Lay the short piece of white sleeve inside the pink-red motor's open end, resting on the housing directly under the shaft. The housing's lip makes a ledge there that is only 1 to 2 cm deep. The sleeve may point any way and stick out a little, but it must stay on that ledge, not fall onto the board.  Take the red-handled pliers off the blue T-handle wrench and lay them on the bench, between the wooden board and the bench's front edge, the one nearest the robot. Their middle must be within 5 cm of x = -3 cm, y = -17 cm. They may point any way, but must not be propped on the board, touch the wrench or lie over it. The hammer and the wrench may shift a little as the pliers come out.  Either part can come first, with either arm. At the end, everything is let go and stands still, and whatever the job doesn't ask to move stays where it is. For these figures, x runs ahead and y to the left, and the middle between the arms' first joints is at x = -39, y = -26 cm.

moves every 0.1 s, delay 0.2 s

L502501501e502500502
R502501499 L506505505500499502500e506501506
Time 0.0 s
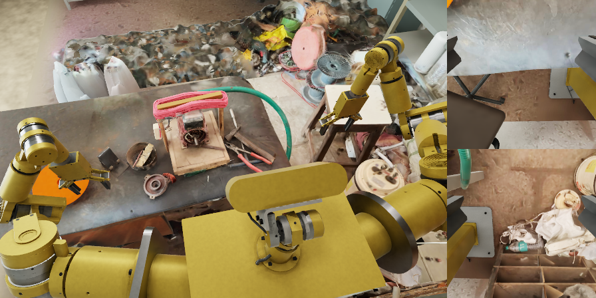C558 R608741422498600501598501521092e650690392 L383739359502600503598498518091e351693325

R502501499 L514510511501499504500e513502512
R502501499 L523514515501499505500e520503517
R501501499 L532516518502499506500e527504522
R501501499 L540517521504500507500e533504524
R502501499 L548518524507502508500e539504526
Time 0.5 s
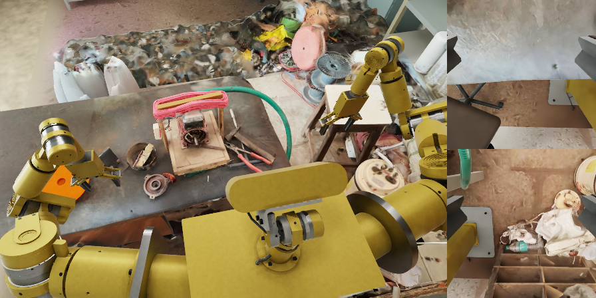C558 R608741422498600501598501521092e650689392 L393744366495600505598503521091e360694331

R502501499 L555517524509503507500e544503525
R502501499 L563515524511504506500e549502524
L568512522513505505500e552501522
L572508517515507504500e554499519
L577505513516509502500e555498515
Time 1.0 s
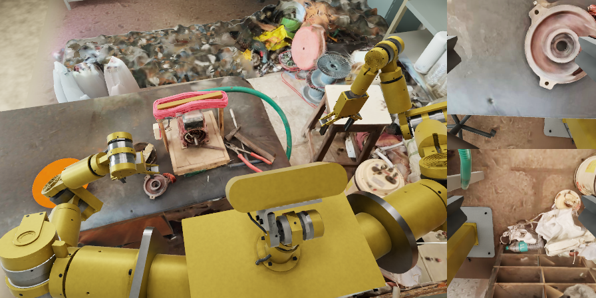C558 R608741422498600501598501521092e650689392 L423753380485596524597510520091e382695343

L577501508515510499500e552497511
L574499502515510498500e549496507
L569498497514510498500e546496504
L562496494512510497500e540496501
L551496492510509497500e532496500
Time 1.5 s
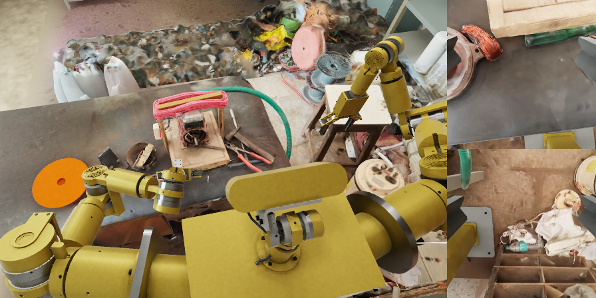C558 R608741422498600501598501521092e650690392 L463753383493585552600504507091e406694349

L536497493507506498500e523497499
L520498495504504499500e514498499
L507499499e504499500
hold
L498500501
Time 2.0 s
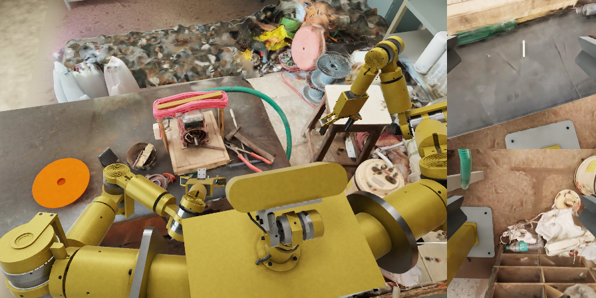C558 R608741422498600501598501521092e650690392 L480752380502579561600499497091e418693349

L498500501
L498500502
L498500501
L498500501
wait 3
L499503502504499500460
L500505504507499500460
L500509504511500500460
L500510506514500500460e503523485
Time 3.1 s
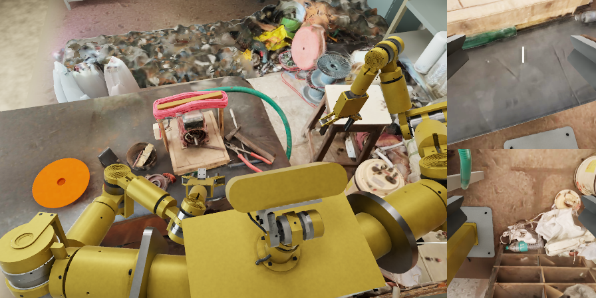C558 R608741422498600501598501521092e650690392 L480752382502576565600499498072e419694348

L499509501508500501466e501520486
L499510499506500501480
L500508503509500500495
L500510503509500500500
L499507502506500501500
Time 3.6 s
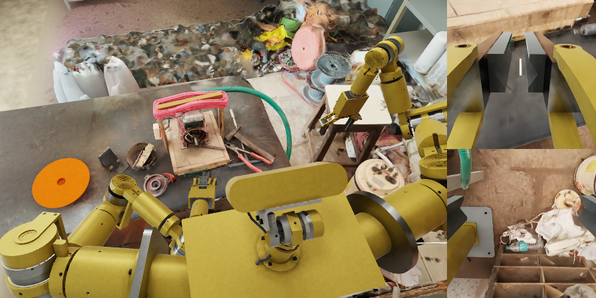C558 R608741422498600501598501521092e650690392 L481755384502561579600499498011e421702343

L498506501e498511491
L500506501502500500500e496511491
L498509500
L499507501
L499505502502500500500
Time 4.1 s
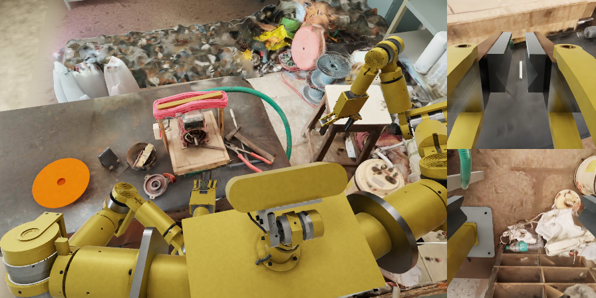C558 R608741422498600501598501521092e650690392 L481759386502555583600500498011e421706339

L499504502
L499505501
L499504501e497507494
L499503501501500500500e497508493
L498505500
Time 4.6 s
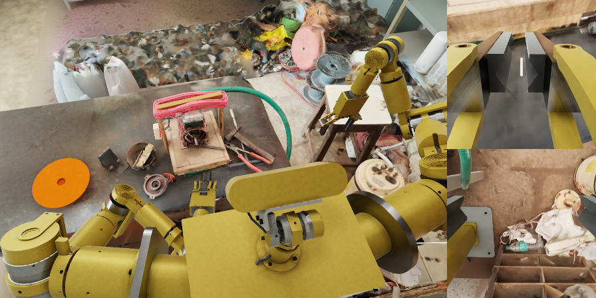C558 R608741422498600501598501521092e650690392 L481761386502554584600500498011e420707338

L499504501
L499503501501499500500
L499502501
L500503500
L500502501501500500500
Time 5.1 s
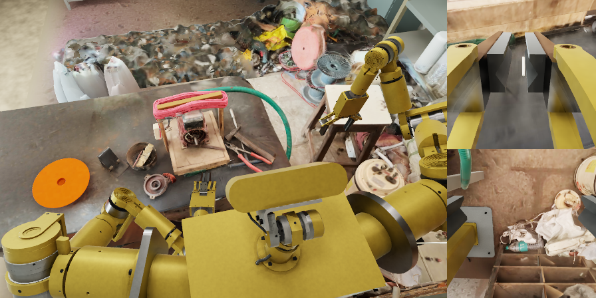C558 R608741422498600501598501521092e650690392 L480762387501552585600500499011e419709337

L500502501
L499503500
L499502500e497506495
L500502501501500500500e497506495
L499504500
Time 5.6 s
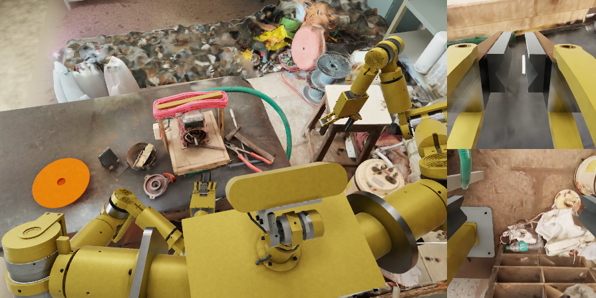C558 R608741422498600501598501521092e650690392 L481763387502551586600499498011e419710336

L499503501
hold
hold
hold
hold
